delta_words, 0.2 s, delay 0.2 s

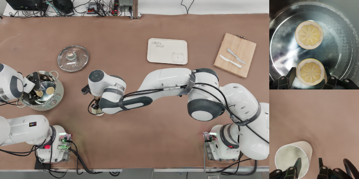R -212 987 270, -10 99 -12, 65 16 74, 36. L -660 1012 356, 0 100 0, 35 0 -94, 58. Camera 1068, -1 93 36, 100 1 0

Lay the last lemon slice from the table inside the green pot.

R left 6 down 2 away 2 tipaway 0 open 1 L right 0 close 29
